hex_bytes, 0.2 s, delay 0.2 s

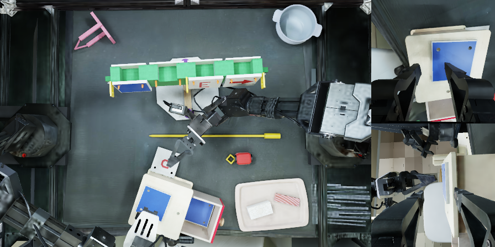R -52 727 -77, -73 0 -69, 1 100 -1, 36. L -118 718 -231, 5 99 13, 36 -14 92, 35. Camera 862, -1 100 4, 100 1 0

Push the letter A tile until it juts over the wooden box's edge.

8008008008008008006A67FF7EC842800800800716
